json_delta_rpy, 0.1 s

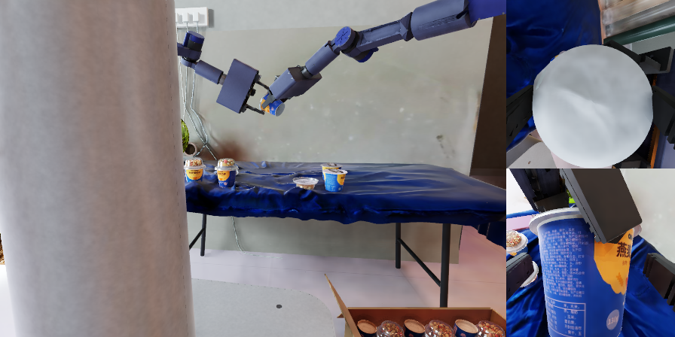R 498 -103 264, 52 67 -53, 84 -52 17, 82. L 508 -76 269, 11 -89 -45, -14 -46 88, 71. Camera -411 -202 217, 97 18 -18, 18 -98 0

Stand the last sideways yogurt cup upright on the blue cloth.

{"right": {"position": {"x": -11.9, "y": -14.4, "z": 14.9}}, "left": {"grip": 0.83}}
